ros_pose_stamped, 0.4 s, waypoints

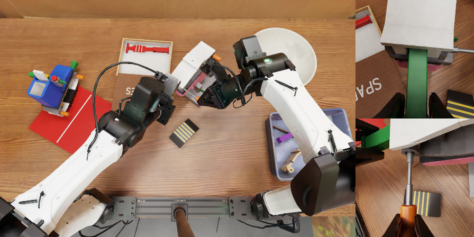R 309 -57 190, -1 66 -75, 66 -56 -50, 13. L 320 48 181, 61 -36 -71, -53 -85 -3, 19. Camera 55 23 816, 30 -1 -95, 0 -100 1
right_pose: {position: {x: 0.3094, y: -0.0567, z: 0.1897}, orientation: {x: -0.875, y: -0.333, z: -0.118, w: 0.333}}
right_gripper: {position: 0.0132}
left_pose: {position: {x: 0.3205, y: 0.0481, z: 0.1810}, orientation: {x: 0.887, y: -0.260, z: 0.371, w: 0.092}}
left_gripper: {position: 0.0194}

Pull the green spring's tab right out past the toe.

right_pose: {position: {x: 0.3344, y: -0.0285, z: 0.1902}, orientation: {x: -0.868, y: -0.338, z: -0.132, w: 0.338}}
right_gripper: {position: 0.0000}
left_pose: {position: {x: 0.3131, y: 0.0370, z: 0.1810}, orientation: {x: 0.884, y: -0.268, z: 0.365, w: 0.113}}
left_gripper: {position: 0.0000}
